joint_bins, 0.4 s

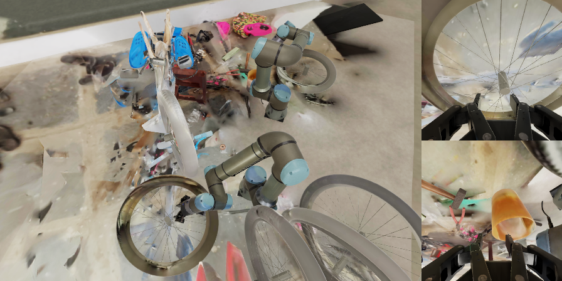R joints -5 -104 124 -76 -67 -145, 217 -538 187, 43 47 -77, -70 71 5, 46. L joints 125 -96 138 -162 -104 23, 332 626 128, 51 9 -85, -17 99 0, 58. Camera 9 975 1590, 18 -48 -86, -94 -35 0

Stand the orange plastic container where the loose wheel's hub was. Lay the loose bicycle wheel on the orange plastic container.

129 127 131 126 129 130 133 135 149 121 113 124 133 169
